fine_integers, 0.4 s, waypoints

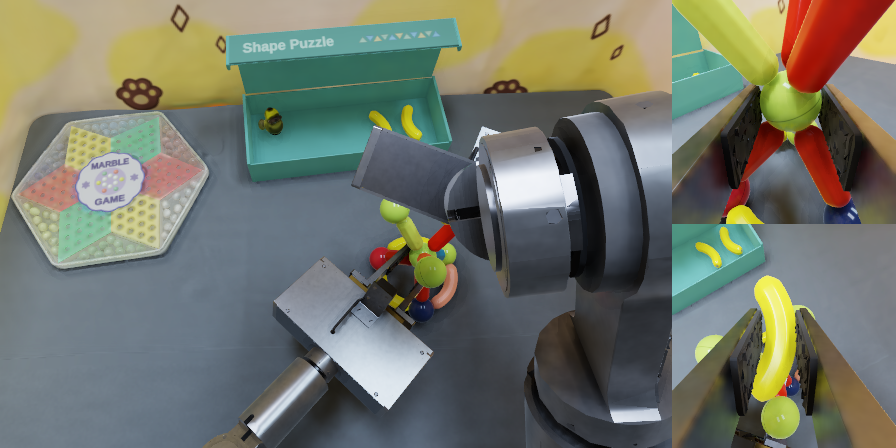R 508 -167 229, 48 -20 -86, -40 -92 -1, 18. L 489 -141 86, 73 -66 -19, -67 -74 -1, 33. Camera 285 -43 647, 41 1 -91, 1 -100 -1
50794,-16695,22886,28738,-6056,8064,1760,48940,-14132,8591,19826,-7725,16388,3317

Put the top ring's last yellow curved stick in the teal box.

53683,-16152,24649,29058,-4798,8456,0,49116,-13594,8469,19864,-7705,16446,2623
